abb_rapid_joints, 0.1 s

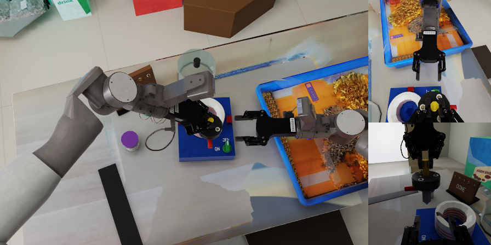R joints 25 73 -58 -88 65 -28 51, 403 -205 159, 34 93 -15, 94 -34 -2, 49. L joints -89 20 93 -75 -56 18 -58, 417 -124 240, -24 -73 -64, -95 31 0, 13. Camera 160 26 985, 34 -11 -93, -31 -95 0
T_ROB_R: MoveAbsJ [25.4,73.5,-57.9,-87.8,65.0,-27.6,51.1], vmax, fine, tool0;
T_ROB_R: g_MoveTo 49.3;
T_ROB_L: MoveAbsJ [-88.6,19.6,93.3,-74.8,-55.9,18.4,-57.6], vmax, fine, tool0;
T_ROB_L: g_MoveTo 12.6;

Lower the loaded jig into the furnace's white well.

T_ROB_R: MoveAbsJ [26.3,70.4,-52.6,-84.4,62.0,-21.5,52.5], vmax, fine, tool0;
T_ROB_R: g_MoveTo 49.5;
T_ROB_L: MoveAbsJ [-88.3,17.7,93.6,-71.0,-55.3,17.2,-58.3], vmax, fine, tool0;
T_ROB_L: g_MoveTo 0.0;
